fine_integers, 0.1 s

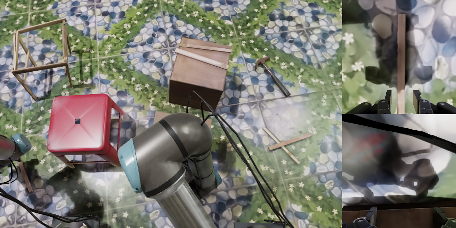R 362 -24 30, 57 -14 -81, 22 97 -1, 88. L 296 715 57, 0 1 -100, -55 84 0, 37. Camera 124 -25 1156, 36 2 -93, 3 -100 -1
36157,-2406,3046,2804,24990,-987,8760,29637,71464,5658,-8960,30079,86,3735

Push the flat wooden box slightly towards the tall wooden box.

36910,-2681,3043,2811,24994,-996,8760,29634,71461,5657,-8960,30081,84,3747
